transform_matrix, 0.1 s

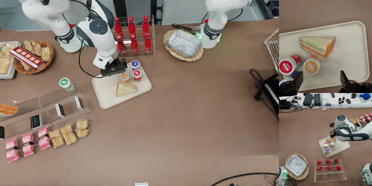R 365 386 182, 0 1 -100, 23 -97 -1, 78. Camera 818 540 949, -38 -3 -92, 4 100 -4
matrix: 0.974 0.225 0.002 0.365 0.225 -0.974 0.007 0.386 0.004 -0.007 -1.000 0.182; gripper: 0.078

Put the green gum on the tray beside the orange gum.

matrix: 0.959 0.284 0.000 0.376 0.284 -0.959 0.000 0.293 0.000 0.000 -1.000 0.230; gripper: 0.080
